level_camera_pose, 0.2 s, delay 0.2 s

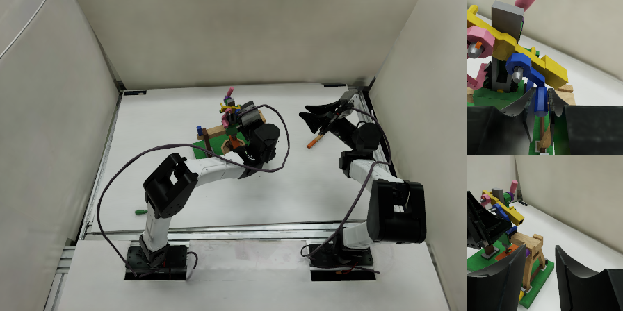R 211 659 571, -75 -24 62, 64 0 77, 33. L 27 724 603, -32 3 95, 90 -31 31, 14. Camera 964, -2 85 53, 100 3 0
R553665393425476562564500577033 L507681401468503595590469531014

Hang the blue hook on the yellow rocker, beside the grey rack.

L507682400468503595593481532000
